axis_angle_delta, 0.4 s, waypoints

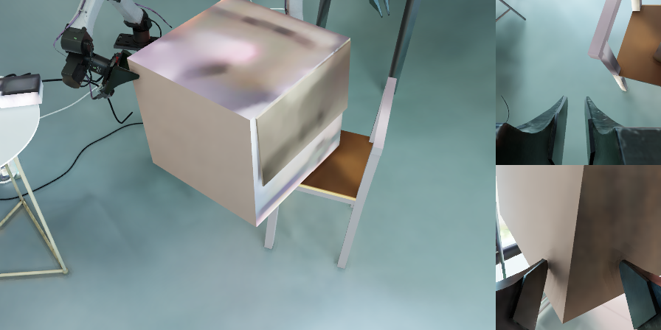R 396 -176 771, 4 93 -36, -99 -2 -16, 80. L 56 598 868, 83 35 -43, 16 -90 -40, 19. Camera 1708 303 1802, -68 -6 -73, -12 99 4

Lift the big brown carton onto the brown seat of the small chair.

right position: 0.4 5.0 6.5; rotation: 0.94 0.21 0.26 7.4; gripper: 7.5
left position: -0.7 0.0 -0.3; rotation: 0.35 0.82 0.47 2.3; gripper: 2.0
